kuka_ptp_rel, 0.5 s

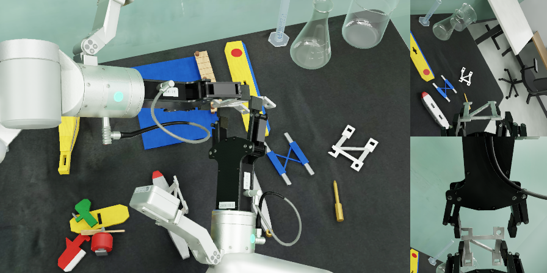R joints 20 13 -64 -96 -7 49 -76, 468 -71 255, 90 -28 34, -44 -54 72, 55. L joints -77 36 73 -89 -133 48 16, 476 -47 282, 14 -83 -54, -43 -54 72, 71. Camera 98 64 821, 51 -12 -85, -23 -97 0

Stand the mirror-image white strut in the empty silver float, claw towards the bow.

R: PTP_REL {A1 0.00, A2 0.02, A3 0.01, A4 -0.05, A5 0.06, A6 0.05, A7 -0.01}
R: GRIP(15.0)
L: PTP_REL {A1 0.27, A2 -0.58, A3 0.08, A4 0.39, A5 0.63, A6 -0.32, A7 -0.21}
L: GRIP(30.2)
